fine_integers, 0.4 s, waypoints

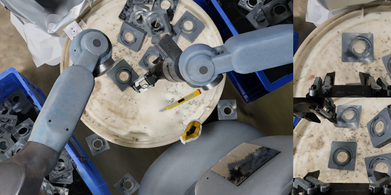R 409 -22 93, 37 30 -88, 20 -95 -24, 103. L 529 59 73, 19 -4 -98, 0 -100 4, 48. Camera 204 113 1165, 13 -10 -99, -60 -80 0
40912,-2215,9305,-27962,-2124,-5867,10327,52860,5941,7329,30847,101,2969,4832

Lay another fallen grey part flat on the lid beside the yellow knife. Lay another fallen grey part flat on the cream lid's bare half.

28864,-10243,10255,-28175,-102,-4589,10340,40385,14154,9055,30962,168,1908,4514
